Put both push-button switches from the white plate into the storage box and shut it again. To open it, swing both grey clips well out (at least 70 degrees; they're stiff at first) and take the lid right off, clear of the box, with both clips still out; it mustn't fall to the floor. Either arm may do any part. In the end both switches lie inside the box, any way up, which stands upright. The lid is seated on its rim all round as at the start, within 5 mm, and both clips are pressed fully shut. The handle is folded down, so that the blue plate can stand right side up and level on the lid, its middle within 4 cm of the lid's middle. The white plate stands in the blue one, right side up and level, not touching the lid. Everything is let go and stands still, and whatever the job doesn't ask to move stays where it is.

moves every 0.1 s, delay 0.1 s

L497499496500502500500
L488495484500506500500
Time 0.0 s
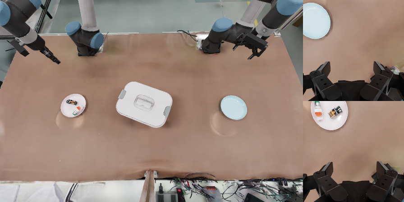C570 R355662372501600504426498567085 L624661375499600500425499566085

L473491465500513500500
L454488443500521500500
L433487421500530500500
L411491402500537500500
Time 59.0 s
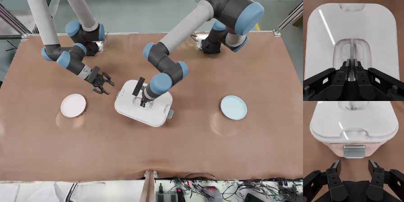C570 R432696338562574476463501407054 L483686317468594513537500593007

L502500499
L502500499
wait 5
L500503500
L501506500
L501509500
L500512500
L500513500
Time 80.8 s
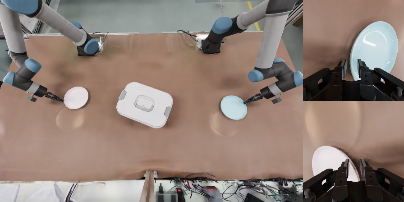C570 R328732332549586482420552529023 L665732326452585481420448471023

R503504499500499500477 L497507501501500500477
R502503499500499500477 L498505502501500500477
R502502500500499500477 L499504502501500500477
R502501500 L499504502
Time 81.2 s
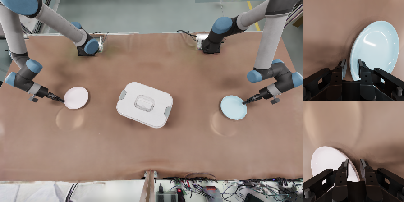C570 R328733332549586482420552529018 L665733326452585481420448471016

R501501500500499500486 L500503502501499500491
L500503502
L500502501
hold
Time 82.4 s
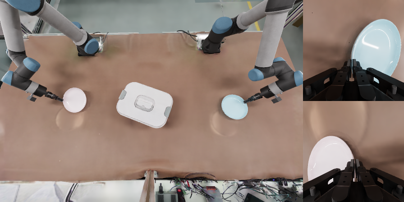C570 R329728332549585483420552528003 L664730327452586482420449469004

R499473498 L500470497
R499473498 L499470497
R500473498 L499470497
R500473499 L499470497
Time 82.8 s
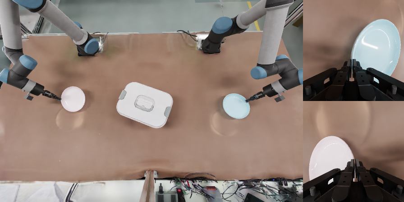C570 R329722332549585483419552528003 L664724327452586483420449469004

R500473499 L499470497
R500473499 L499470497
R501473499 L499470497
R501473498 L498470497
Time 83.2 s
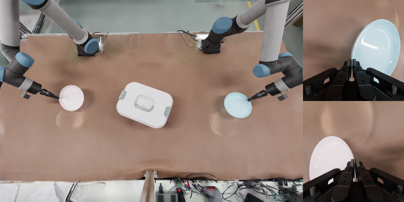C570 R330716332549585483419552528003 L664718327452586483420449469004

R501473498 L498470497
R502473498 L498470497
R502473498 L497470498
R502473498 L497470498
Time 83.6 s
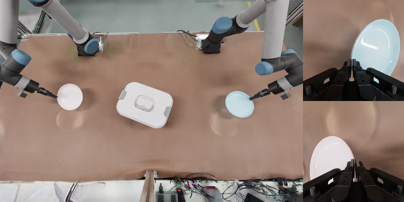C570 R330711332549585484419552528003 L663713327452586483420449469004

R503473498 L497470498
R503473498 L496470498
R504473498 L496470497
R504473498 L495470497
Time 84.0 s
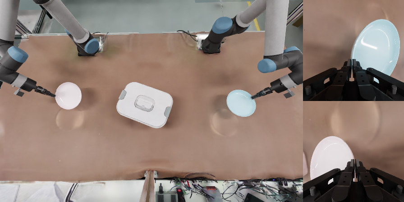C570 R331705332549585484419552528003 L662707327452586483420449469004

R505473498 L495470497
R506474498 L494470498
R506474498 L494470498
R507474498 L493470498
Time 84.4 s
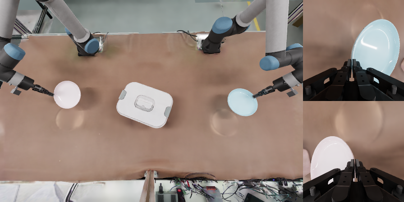C570 R332700331549586484419552528003 L661702327452586483420449469004

R508474498 L492471498
R509474498 L491471497
R510475498 L490472497
R510475498 L489473497
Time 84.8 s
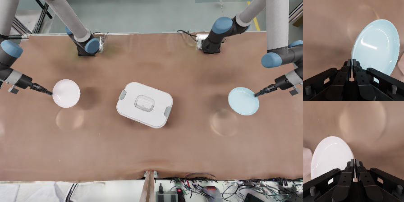C570 R334695331549586484419552528003 L659697326452586483420449469004

R512476498 L488473498
R513477498 L487474498
R510482498 L490479498
R507487498 L493483498
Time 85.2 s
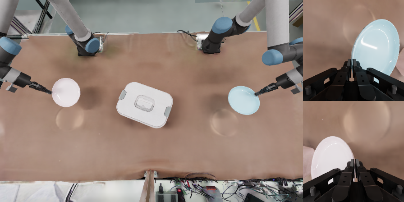C570 R337690331549586484419552528003 L656692326452586483420449469004

R504491498 L496488498
R502493498 L498490499
R501495499 L499492499
R500495499 L500492499
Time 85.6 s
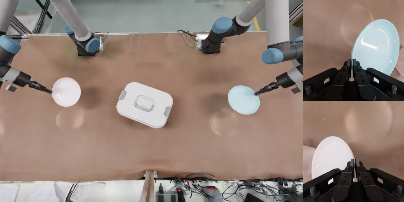C570 R339688331549586484419552528003 L655690326452586483420449469004

R500496499 L500493499
R500497499 L500495499
L500497499
hold
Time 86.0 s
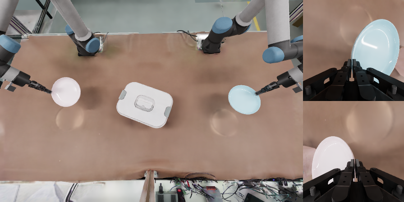C570 R339687331549586483419552528003 L655688326452586482420449470004

hold
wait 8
R499504500
R499508500
R499513501
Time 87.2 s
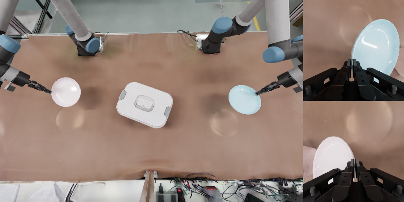C570 R339687330549586483419552528003 L655688326452586482420448470004

R500518501
R500521501
R500523501
R500525501
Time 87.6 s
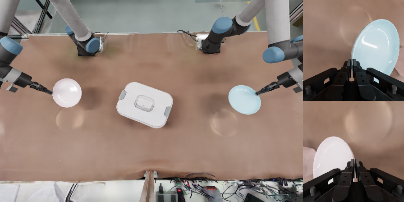C570 R339690330549586483419552528003 L655688326452586482420448470004

R500525501
R500525501
R500525502
R500525502
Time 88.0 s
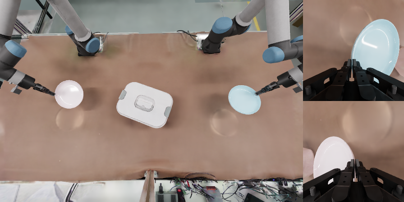C570 R338696330549586483419552528003 L655688326452586482420448470004

R501525502
R500526502
R500526501
R500526501
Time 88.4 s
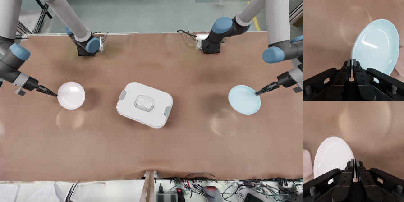C570 R339702330549586483419552528003 L655688326452586482420448470004

R500525501
R500525502
R501525502
R501525502
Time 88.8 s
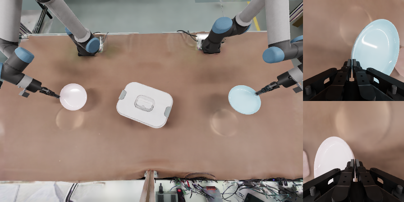C570 R338707330549586483419552528003 L655688326452586482420448470004

R501525502
R500525501
R500525501
R500525501498501500497
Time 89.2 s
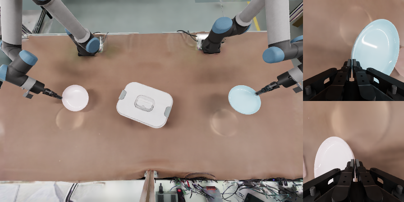C570 R339714330549586483419552528003 L655688326452586482420448470004

R500525502495501500497
R501525502490501500497
R501524502486500499497
R501524502484500499497
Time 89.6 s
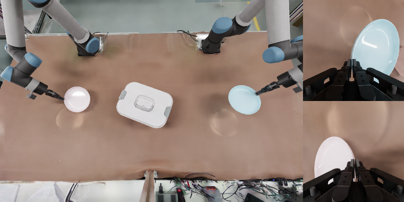C570 R338719330548585479419553526003 L655688326452586482420448470004

R501524502482500499497
R500523503482500499497
R500522503482500499497
R500521503484500499497
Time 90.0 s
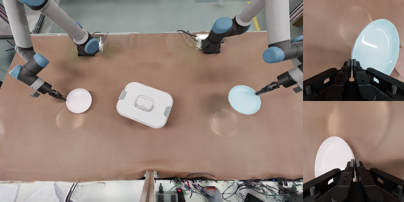C570 R339724330549581467419556518003 L655688326452586482420448470004

R501519502486500499497
R501517502490500499497
R501515501494500499497
R501511501497500499497
